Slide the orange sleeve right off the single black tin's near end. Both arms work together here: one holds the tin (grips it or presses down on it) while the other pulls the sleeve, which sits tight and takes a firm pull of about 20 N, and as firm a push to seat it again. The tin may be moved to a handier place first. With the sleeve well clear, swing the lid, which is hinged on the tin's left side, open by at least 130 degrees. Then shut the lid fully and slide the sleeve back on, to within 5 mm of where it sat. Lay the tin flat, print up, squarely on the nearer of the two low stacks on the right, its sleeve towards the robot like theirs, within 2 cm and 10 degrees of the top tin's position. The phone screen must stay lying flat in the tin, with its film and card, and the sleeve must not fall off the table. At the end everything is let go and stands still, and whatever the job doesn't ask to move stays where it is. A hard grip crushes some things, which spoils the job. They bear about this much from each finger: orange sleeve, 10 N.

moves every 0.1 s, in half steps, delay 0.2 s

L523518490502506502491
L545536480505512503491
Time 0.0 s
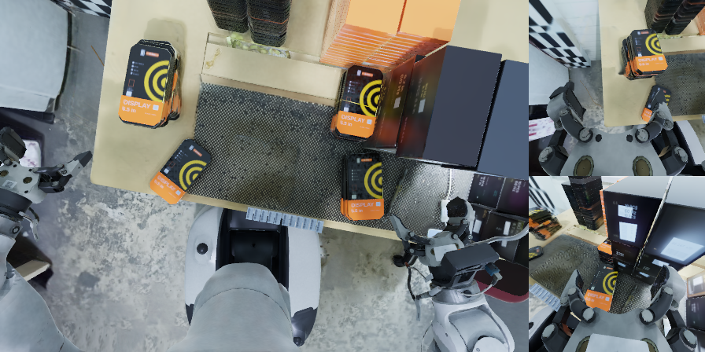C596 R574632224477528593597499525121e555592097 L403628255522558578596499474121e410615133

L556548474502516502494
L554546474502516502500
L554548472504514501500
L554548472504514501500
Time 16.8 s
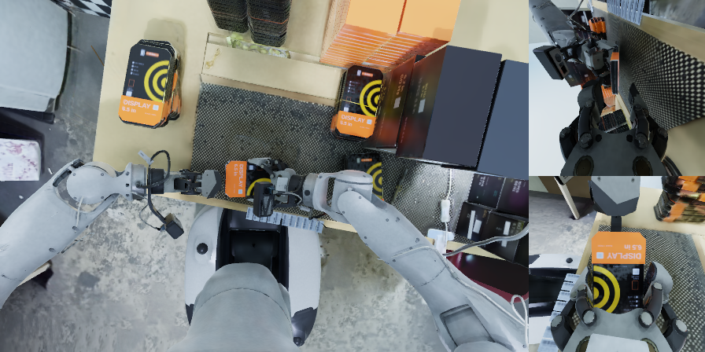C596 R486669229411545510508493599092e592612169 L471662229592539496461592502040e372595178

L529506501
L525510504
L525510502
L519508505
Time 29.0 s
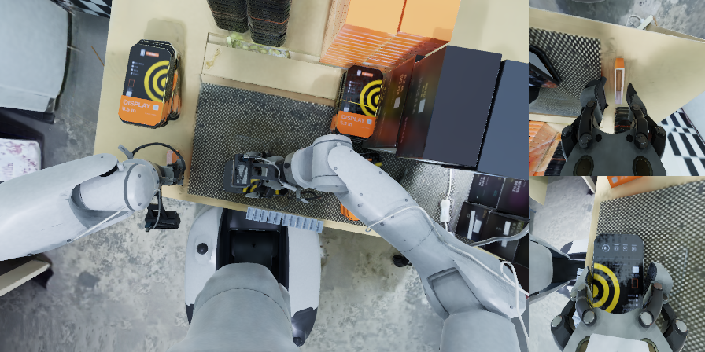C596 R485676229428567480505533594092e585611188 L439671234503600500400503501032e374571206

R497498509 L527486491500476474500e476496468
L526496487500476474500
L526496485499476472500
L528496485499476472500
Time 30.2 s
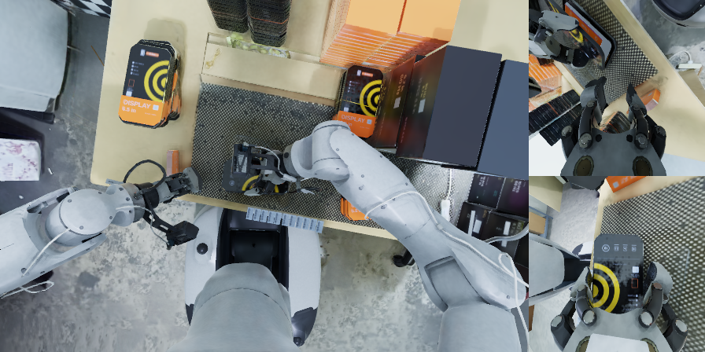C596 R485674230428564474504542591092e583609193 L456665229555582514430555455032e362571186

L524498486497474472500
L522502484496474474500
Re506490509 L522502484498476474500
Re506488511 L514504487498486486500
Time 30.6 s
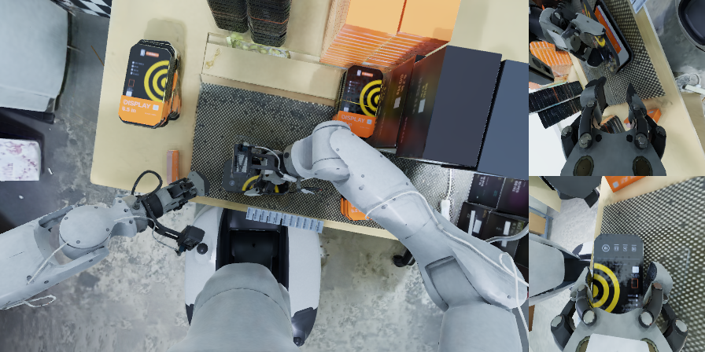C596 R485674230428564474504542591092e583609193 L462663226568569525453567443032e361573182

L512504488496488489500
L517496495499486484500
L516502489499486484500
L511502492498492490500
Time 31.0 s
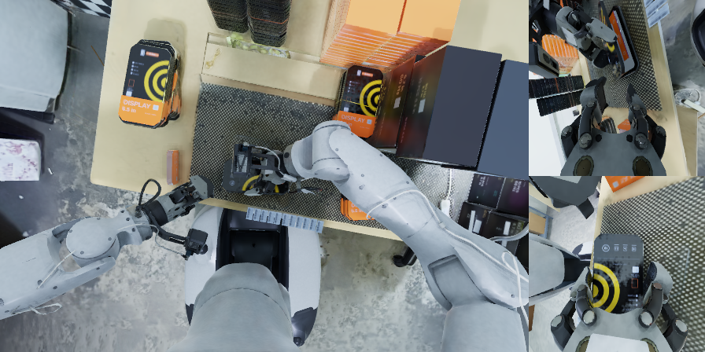C596 R485674230428564474504542591092e584608195 L465663225573560533469572438032e361575180

L509504492497492492500
L510502498500490490500
L511504494500490488500
Re506490509 L511506492498490488500
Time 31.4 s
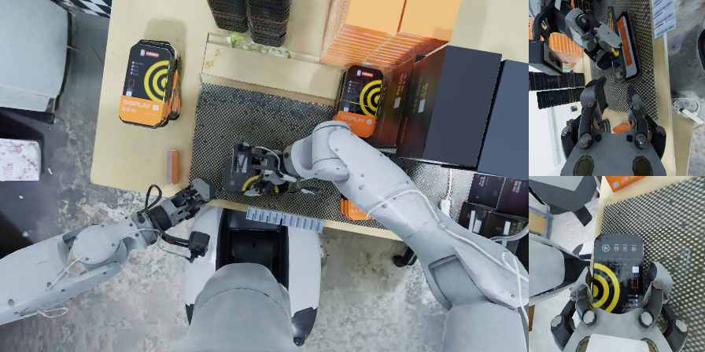C596 R485674230428564474504542591092e584607195 L467663224575554538480574435032e362577179

Re506490509 L509504492499492492500
L506502497
hold
hold
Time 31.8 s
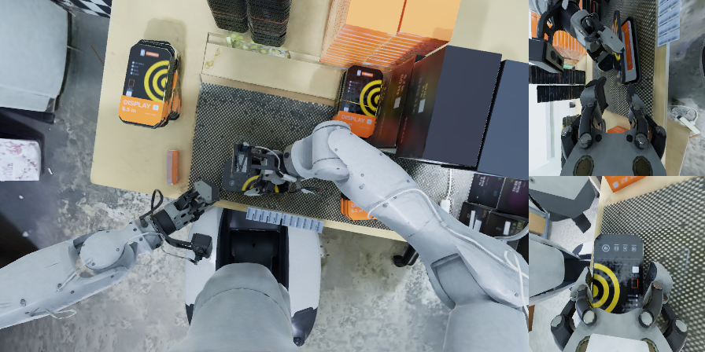C596 R485674230428564474504542591092e584606196 L469663223576549543489574434032e363580178

hold
hold
hold
hold
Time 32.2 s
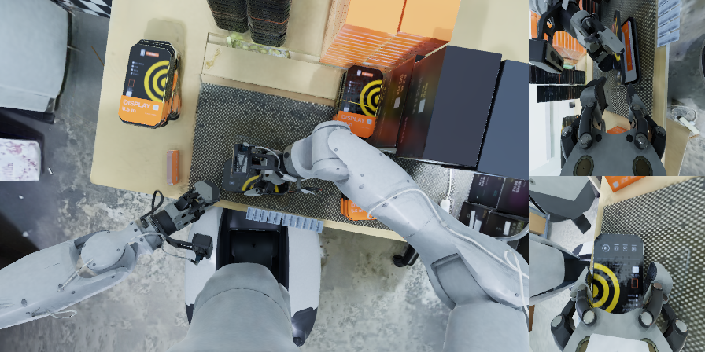C596 R485674230428564474504542591092e584606196 L469663222576549543489574434032e363580178

hold
L515516505499496494500
L530534511498492490500
L534536508499494492500
L532530511499496494500
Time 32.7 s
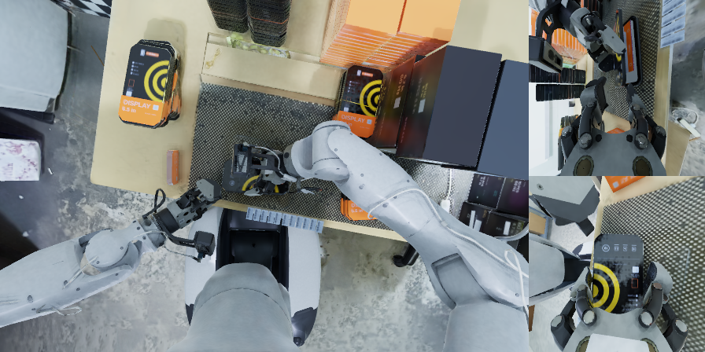C596 R485674230428564474504542591092e584606196 L471665224576547545493575434032e365583179

L529522515
L527516516
L516508509498500500495
L505500505498500502495
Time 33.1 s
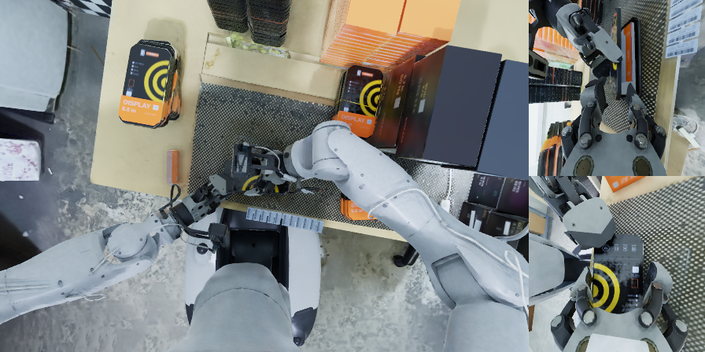C596 R485674230428564474504542591092e584606196 L477671226577545546497574433032e370590181

R500500500500500500520e503492508 L501498504500500502492
R500500500500500500520e503492508 L500496502500500500492
R502502500500500498516 L500498502500500500493
hold
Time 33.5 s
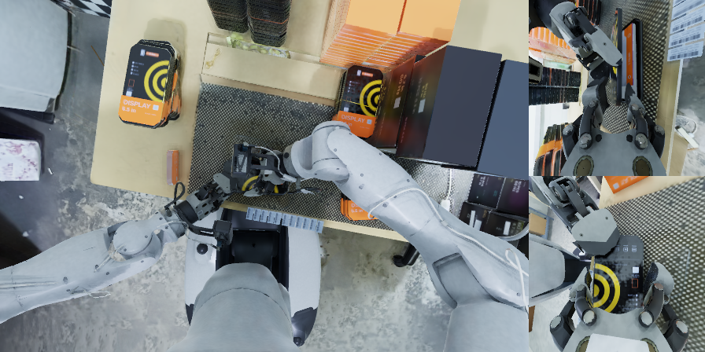C596 R485674230428564474504542591102e585606197 L479672227576546546497574432025e371592182

hold
hold
hold
hold
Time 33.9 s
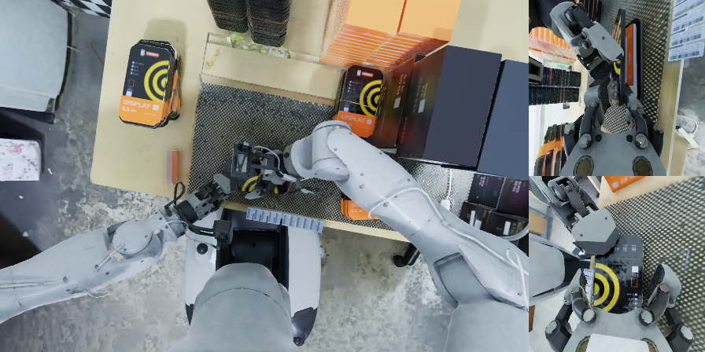C596 R485674230428564474504542591111e585605197 L479672227576546546497574432021e371592182

R521486503514504498500
R537472504528510495500
R544468494532512497500
R540472485532510497500
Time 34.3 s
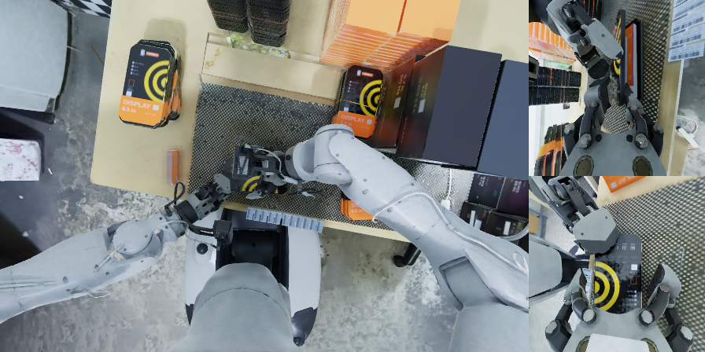C596 R487673231428567480507535593111e588604195 L479672227576546546497574432021e371592182

R537478477532508497500
R534480474532508497500
R544484472528508497500 L497492507489496506500
R552484473524508498500 L496486513479492510500
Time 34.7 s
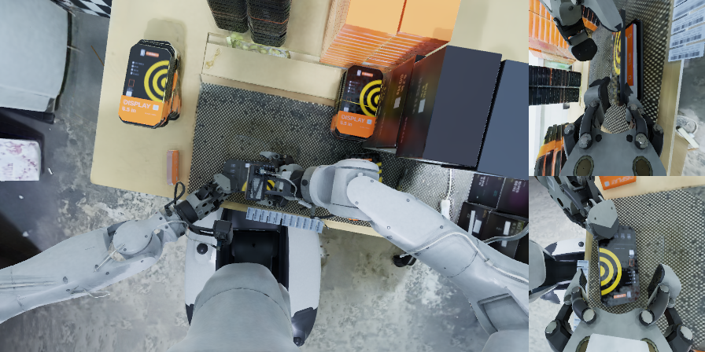C596 R494667229430571503515511598111e601598184 L479672227576546546497574432021e371591182

R565488477513508496500 L499474520479490510500
R572488480506506497500 L501476518478490512500
R561492489506506497500e529460458 L503480516483492509500
R564494493504506497500e526458461 L503480516487494506500
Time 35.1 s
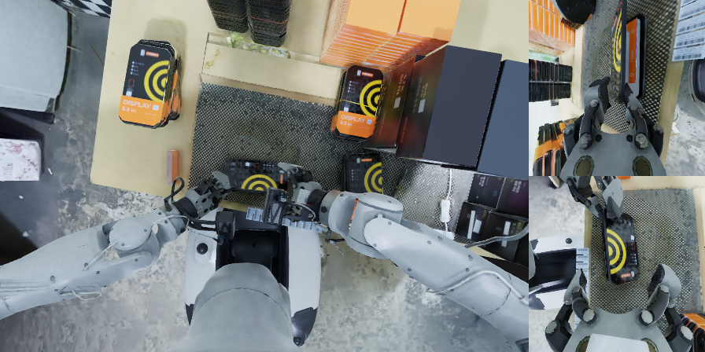C596 R505664225431570517521496598111e610590174 L478670229569559542495562422021e370589184

R567492490500506500500 L500486514483494509500
R576492493500506498500 L503482520481494509500
R546496494 L506480523478494512500
R518500497 L507480529474492515500e521512525
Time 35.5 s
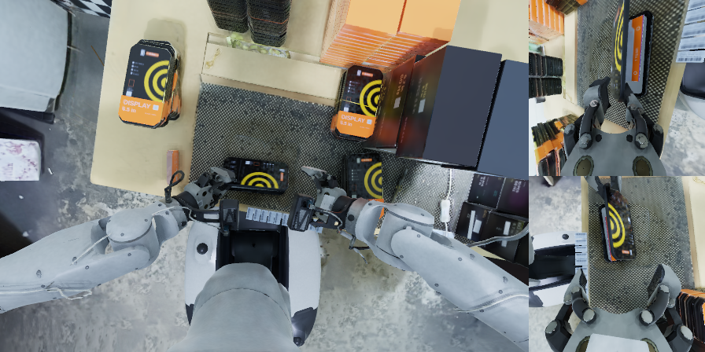C596 R517662223432570522525494597111e615581167 L477668231562569537495550414021e370588187

L508480535472492517500e528516534
L506482537471494519500
L505488542471496519500
L506490546473494519500
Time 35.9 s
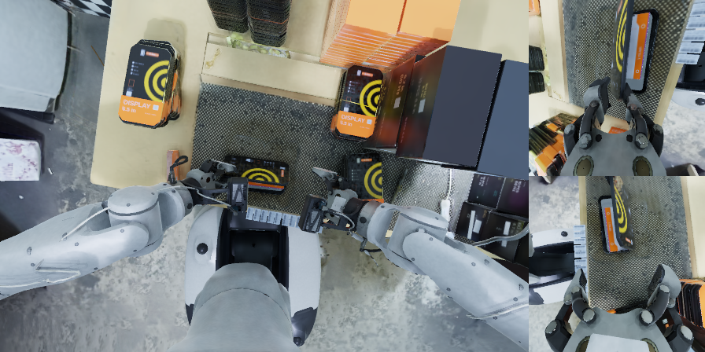C596 R522662223433571522526494596111e617577165 L477665236551583523495529405021e375590193

L508500545474496515500
L511508543473500507500
L509518541473498507500
L507522539475498506500
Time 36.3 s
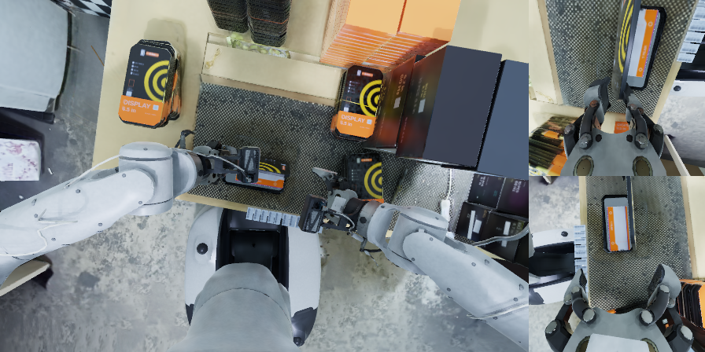C596 R522662223433571522526494596111e617577165 L478665242540592504494507400021e384591204

L506514523484498503500
L501516520487498504500
L503518516483500505500
L503518518485500505500
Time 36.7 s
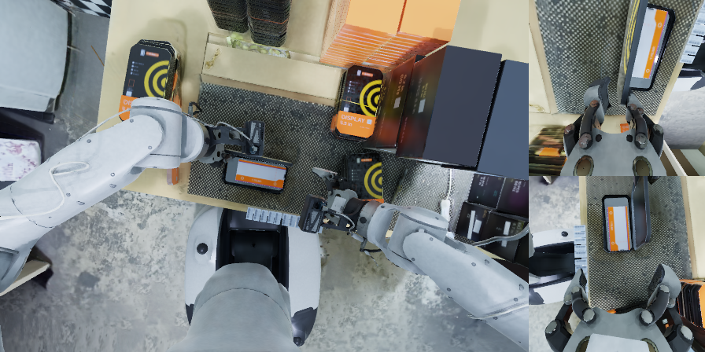C596 R521662223433571522526494596111e617577165 L479668248537592490495491401021e393591211

L502512512490500502500
L501510508490500502500
L501512506489500504500
L501512508489500504500
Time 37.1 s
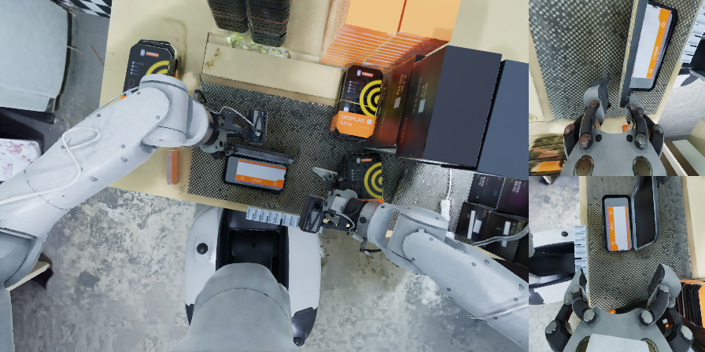C596 R521662223433571522526494596111e617577165 L479670251535592480494481402021e399591215

L501512506488500502500
L499512508489500504500
L499512506490500504500
L501506504
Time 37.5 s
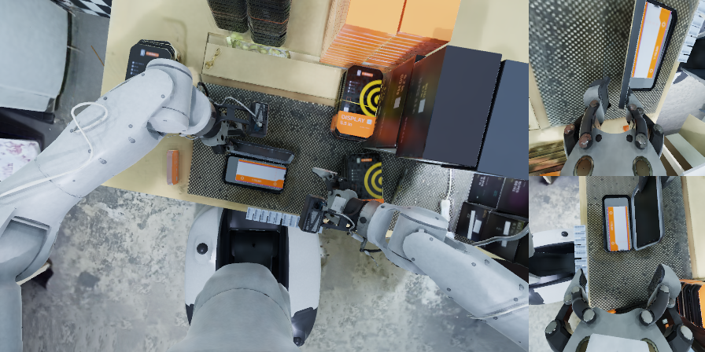C596 R521662223433571522526494596111e617577165 L479672252533590472495472404021e404591218

Le503490508
Le501490508
hold
hold
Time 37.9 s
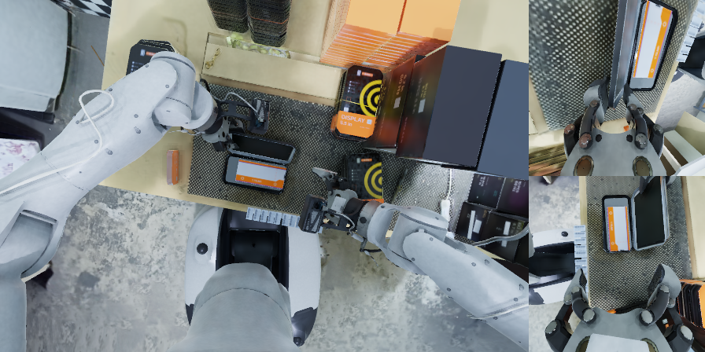C596 R521662223433571522526494596111e617577165 L480673253533589469494470405021e407590219

hold
hold
hold
hold
hold
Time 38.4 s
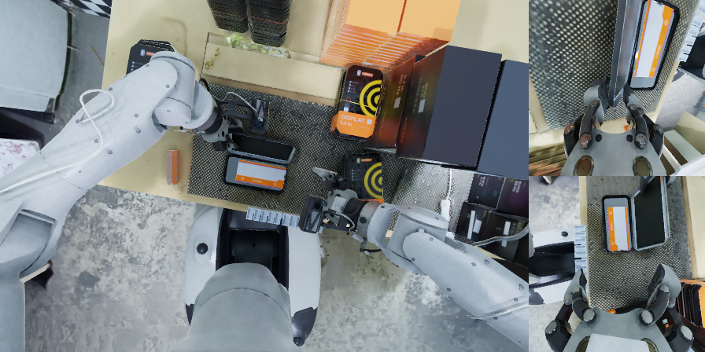C596 R521662223433571522526494596111e617577165 L479673253532590470495470405021e407590220

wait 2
L505498505500506500500
L510496508500512500500
L514496508500514500500
L512496508500514500500
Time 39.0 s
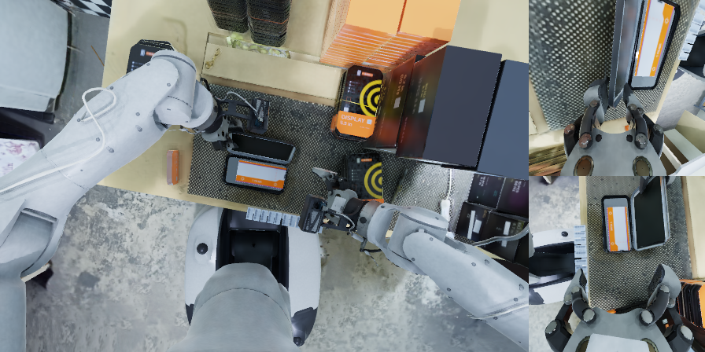C596 R521662223433571522526494596111e617577165 L480673253531590468492469405021e408590220

L510496508500512500500
L510496508500512500500
L507498505500510500500
L488500510503508508500
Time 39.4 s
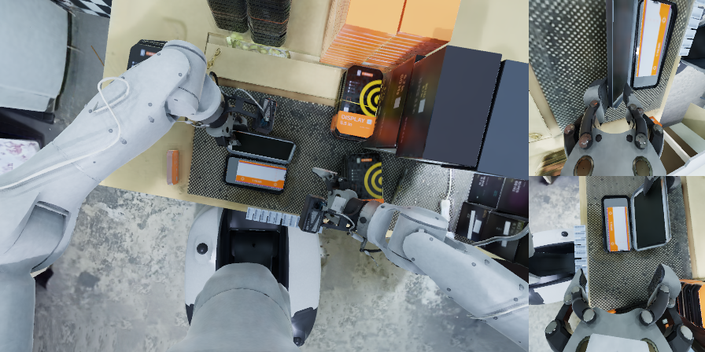C596 R521662223433571522526494596111e617577165 L483673254530589465484469406021e414588223

L490500504e500500500
Le497510494
L503500495
L501502496
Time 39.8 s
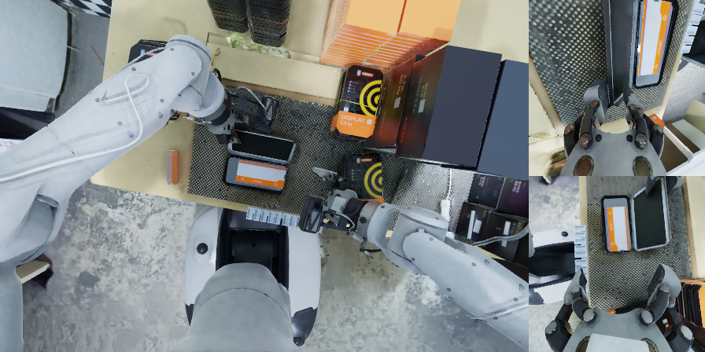C596 R521662223433571522526494596111e617577165 L482672256527590465482469407021e416580228

Le497508496
Le497510494
Le495510495
Le495510495
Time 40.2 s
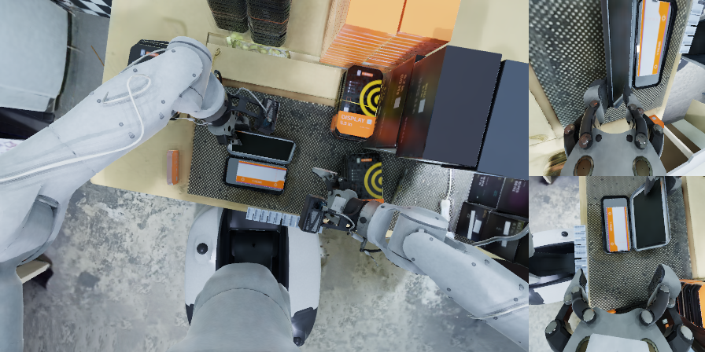C596 R521662223433571522526494596111e617577165 L482673255527589464481469407021e416580227

Le495510495
L498490490516498497495
L495478481529498493495
L492474467531500491492
L494480466531502493493
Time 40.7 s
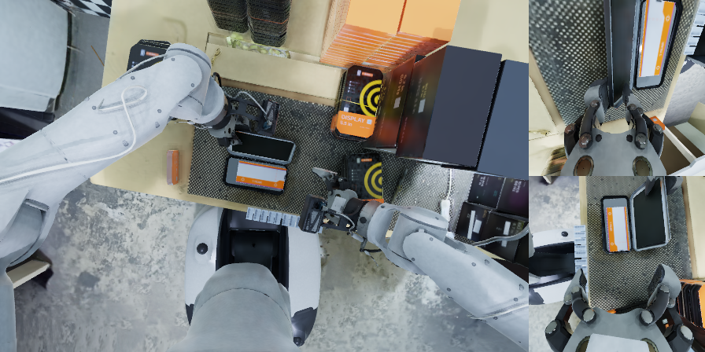C596 R521662223433571522526494596111e617577165 L482672255528592472482477404018e411579227

L495486462531502493494
L495492458531502493495
L492498455531502493495
L492502453529502493495
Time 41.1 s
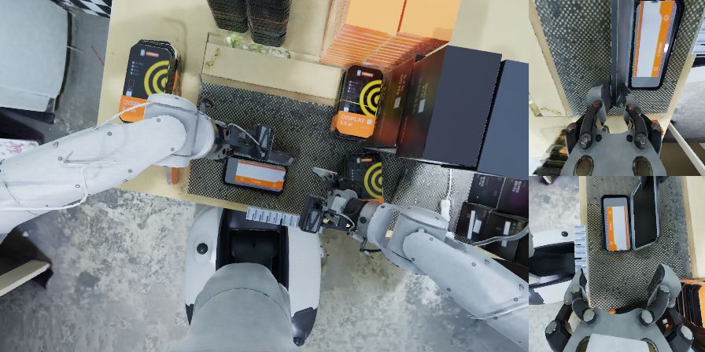C596 R521662223433571522526494596111e617577165 L481667250533594496482502402010e395577221

L494506456525504481514
L497508462521506470516
L487510462519508470512
L485510458517510471500
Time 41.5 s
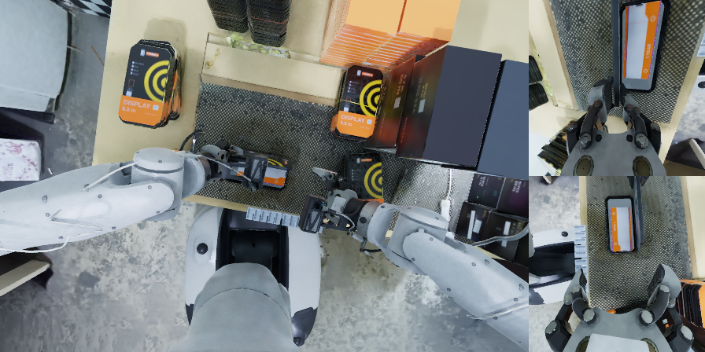C596 R521662223433571522526494596111e617577165 L481667244544588517481527406012e384578213

L482512456520510472500
L479516459522508474500e462512442
L478518457522510476500e468514447
L479520459522512476500
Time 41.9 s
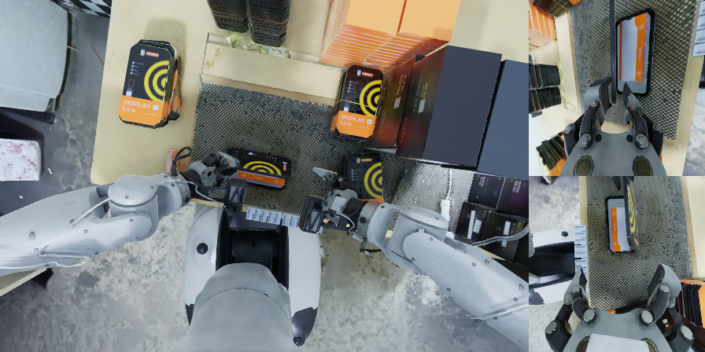C596 R521662223433571522526494596111e617577165 L479667238564572527483547413018e374579203

L479526463523512478500
L480532465525512481500
L480534469522510486500
L481534471519508491500
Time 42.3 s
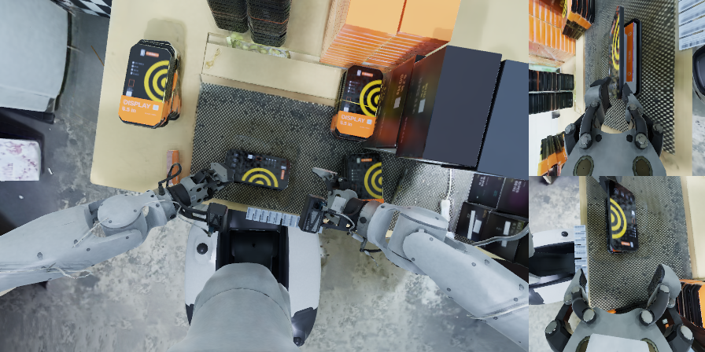C596 R521662223433571522526494596111e617577165 L476669232578553533486566426018e370582195

L482522479510504496500
L482512481
L480494487
L477488484
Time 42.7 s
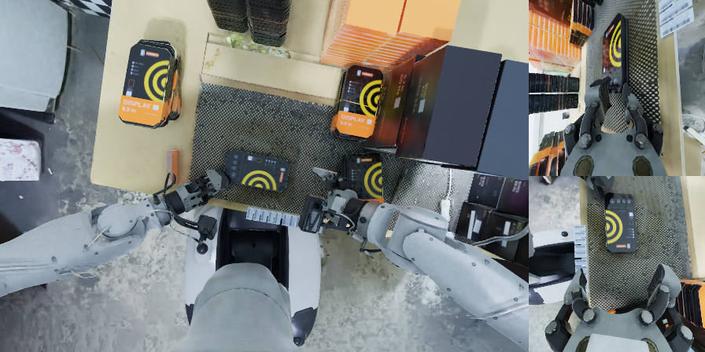C596 R521662223433571522526494596111e617577165 L473674228582545535487574434018e370584192

R487504504 L477472484502510510500
R475508506498500498500 L480458487504520522500
R467506510 L482450499506520525500
R466504512502498498500 L482450501506520525500
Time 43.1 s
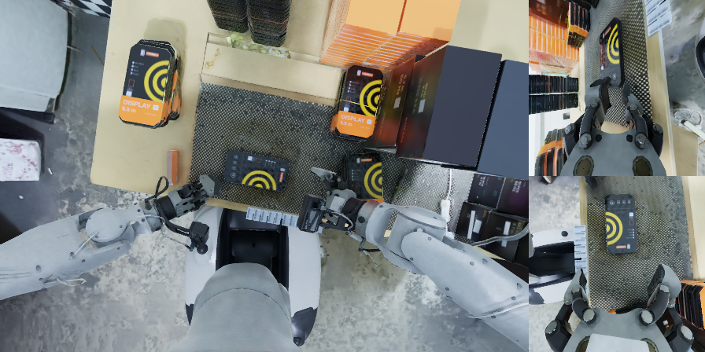C596 R520663223433571522526495597111e616578166 L468671225581550530479573435018e367579190

R466506512 L478462504504522526521
R466506512 L475470510505522528521
R467508510500498498500 L474480515505522528513e493478495
R467508510 L475484519506524525500e496486499
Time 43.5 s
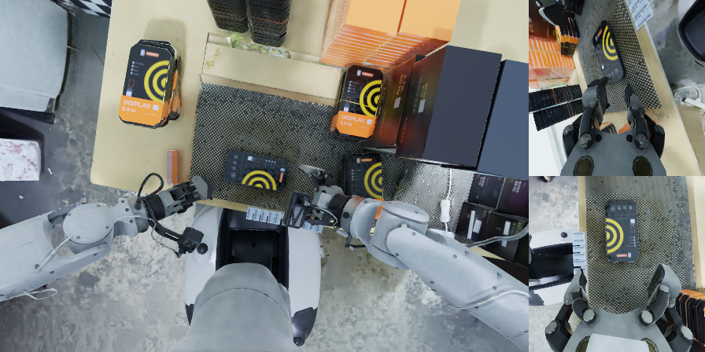C596 R514664224434572521525494597111e613585169 L463664224573566519454567442031e363570189

R463506510500498498500 L473490521506522523500
R465506510 L473492519504522526500
R466506512500498500500 L473492519504522526500
R468508512500498498500 L475490521506524525500
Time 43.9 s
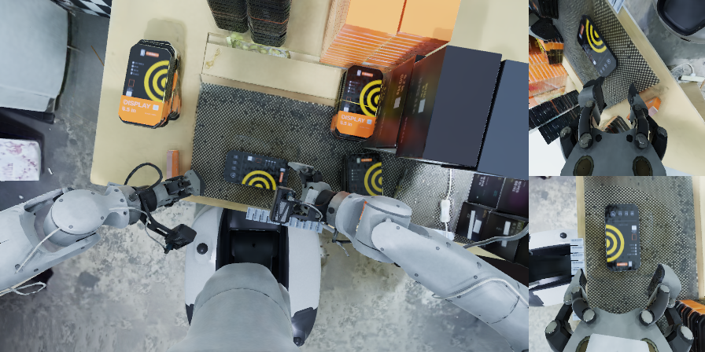C596 R508666226436574520523495597111e610591172 L456663227560579510432557453039e362566189

R467508510 L473492519504524526500
R463504510500498498500 L474492517504524526500
R465506510e471534511 L472496517505522528500
R465506510502498500500e471534509 L472496517505522528500
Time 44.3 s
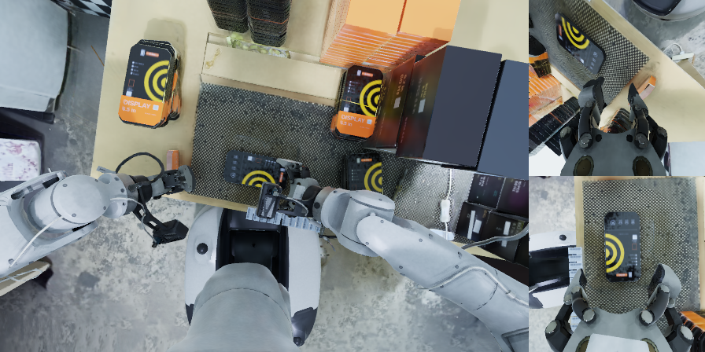C596 R502668228437575519522495597111e606596176 L450662230544590503415543468039e364564194

R467508508500498498500 L472496517504524526500
R467508508 L471496517502524526500
R477502506 L484498511501512516500
R481504505 L489500508502510514500
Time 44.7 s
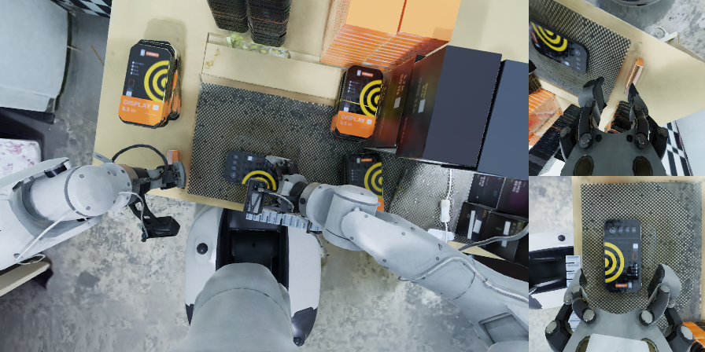C596 R496669229438576518521495598111e601601178 L444661233525597500404525484039e367562200

R481506507500498498500 L485506505503514518500
R479504508 L489506506503516516500
R485500507 L494504503500508510500e517480526
R489502504 L496506501499506508500e519480525
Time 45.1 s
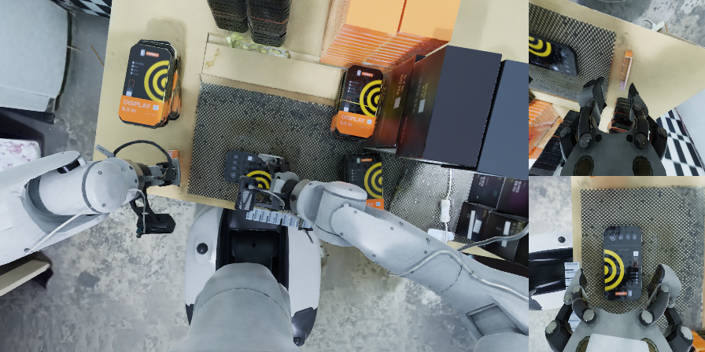C596 R492670230438577517520495598111e597604180 L441662235514599500401514494039e370560205

R489502504500500498500 L494508503502510510500
R487502504 L494510501502510512500
R485502505 L496510499500508512500
R487504504502498498500 L496510499500508510500
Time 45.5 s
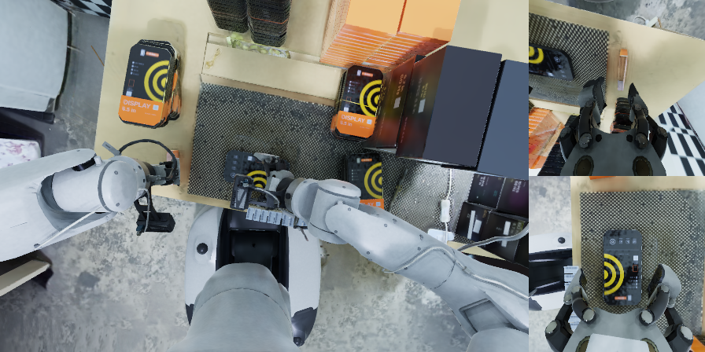C596 R490671231439577516520495598111e595606181 L440663236507600500400507500039e374557210

R490502504 L496506501501506506500e520482523
R494500503 L498504498e515482516
hold
hold
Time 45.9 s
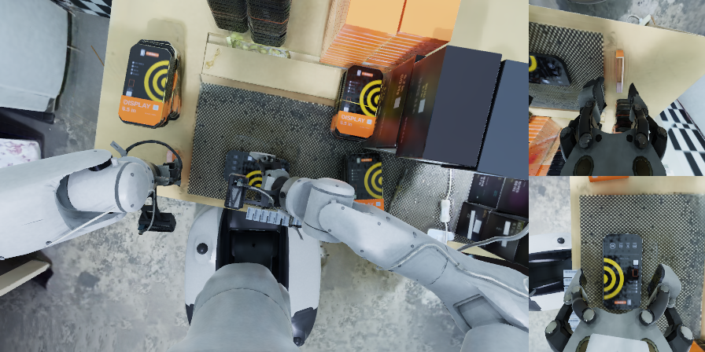C596 R488671231439578516519495598111e594607183 L439664236501600500400501504039e378556214

hold
hold
R493514507500500500495 L496522501
R486528515500500500495 L492544503
R482536515 L489552498
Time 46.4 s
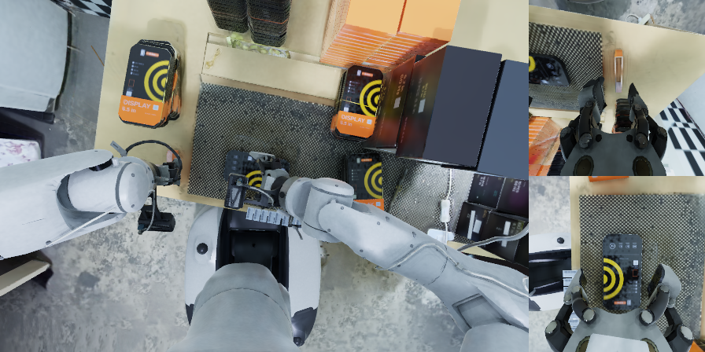C596 R488672232439578516519494598111e593607183 L439665236501600501400501505039e378556215

R480536514 L495550495e521516517
R487528508 L499544496e523512518
R494520503 L495538497
R500514500 L497530496498500502495
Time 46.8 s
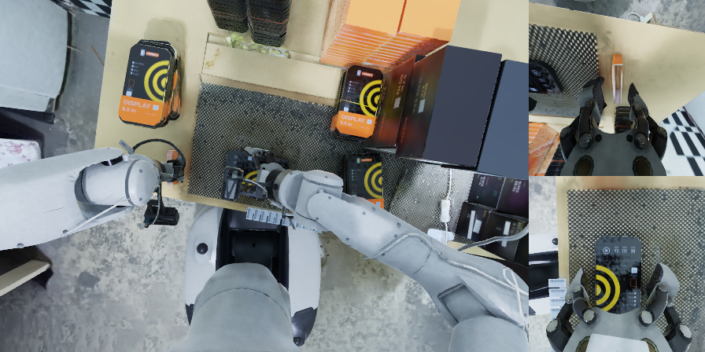C596 R485678234439578516519494598107e589610185 L438674237501600501400501504039e381559217

R500512498 L499526494498500502495
R499508496 L499516496500500500492
R499504496 L499506496500500500492e505496505
R499502496498500500468 L497502496498500500492e505494505
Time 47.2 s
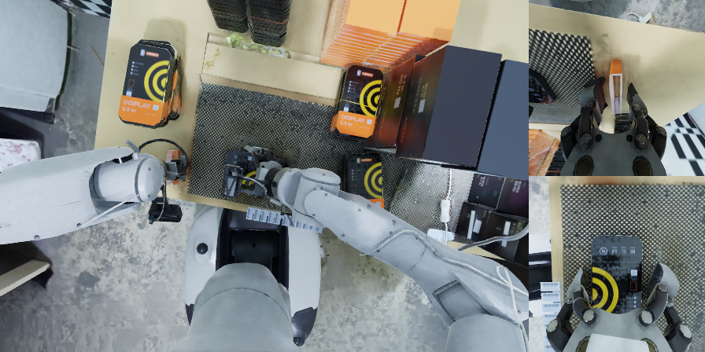C596 R484681235439578517519494598107e588610185 L438679237500600501400500505034e384561219

R499502496498500500468 L500500500500502500492
R500500498500500500479 L500500500500500500492
R500502498500500500484 L500500498500500500492
R500502498500500500484 L500500498500500500492
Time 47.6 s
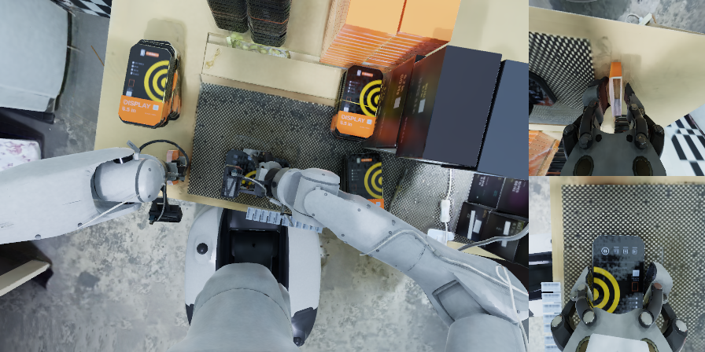C596 R484681235439578516519494598092e588610185 L438680237500600500400500505023e384561219

R502502500500500500484 L500500498500500500492
L498500500500500500494
L498502498
L500502500
